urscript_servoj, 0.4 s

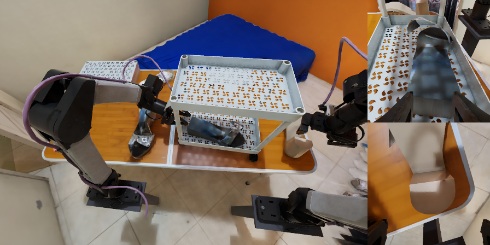R joints -18 81 62 -68 2 4, 232 -390 135, 5 -6 -100, -36 -93 4, 89. L joints -17 106 59 -27 69 70, 280 62 120, -18 -92 -34, -98 17 6, 36. Camera -28 11 620, 50 10 -86, 11 -99 -5
servoj([-0.3108, 1.4067, 1.0868, -1.1813, 0.0412, 0.0643]) # right
rq_move(3) # right
servoj([-0.2963, 1.8569, 1.0252, -0.4697, 1.2130, 1.2232]) # left
rq_move(153) # left

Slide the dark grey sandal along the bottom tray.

rq_move(0) # right
servoj([-0.3035, 1.8005, 0.9319, -0.1151, 1.1577, 0.9546]) # left
rq_move(255) # left
